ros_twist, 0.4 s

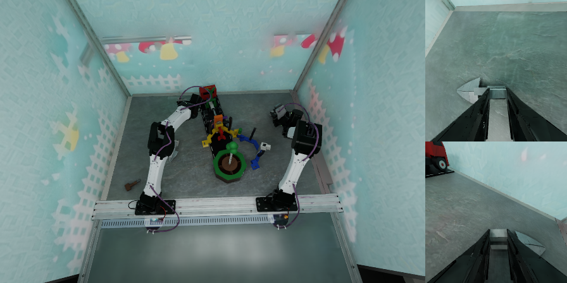R 545 -379 44, 88 35 -32, 44 -86 27, 25. L 533 200 50, 47 49 -73, 44 -85 -28, 25. Camera -148 6 953, 48 0 -88, -2 -100 -1

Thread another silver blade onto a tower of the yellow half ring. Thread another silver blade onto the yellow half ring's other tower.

right_twist: {linear: {x: 0.019, y: 0.050, z: 0.119}, angular: {x: 0.22, y: 0.11, z: 0.11}}
right_gripper: {position: 0.000}
left_twist: {linear: {x: 0.001, y: -0.062, z: 0.145}, angular: {x: -0.30, y: 0.01, z: -0.10}}
left_gripper: {position: 0.000}
